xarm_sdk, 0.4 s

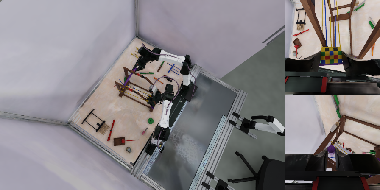R 470 -125 241, 48 39 -78, -85 0 -53, 24. L 224 24 218, 80 18 -58, 7 -98 -21, 72. Camera 128 300 1298, 15 -24 -96, -84 -54 1
right.set_servo_cartesian([470.0, -124.6, 241.2, -146.0, 19.5, -77.3])
right.set_gripper_position(227)
left.set_servo_cartesian([224.5, 24.3, 217.7, -159.9, -52.2, -12.2])
left.set_gripper_position(688)

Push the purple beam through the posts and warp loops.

right.set_servo_cartesian([472.4, -124.2, 244.9, -147.6, 19.4, -77.7])
right.set_gripper_position(0)
left.set_servo_cartesian([235.3, 23.5, 236.3, -159.6, -54.2, -12.6])
left.set_gripper_position(297)
